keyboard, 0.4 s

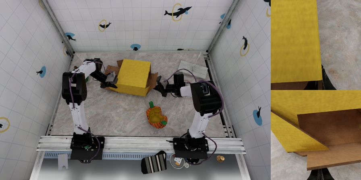R 105 887 527, -85 43 31, 36 3 93, 0. L -163 865 528, 68 71 -18, -26 1 -96, 3. Camera 946, -3 87 50, 100 3 0

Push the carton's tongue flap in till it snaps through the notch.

R> a1 L> r1 w1 l1 x3
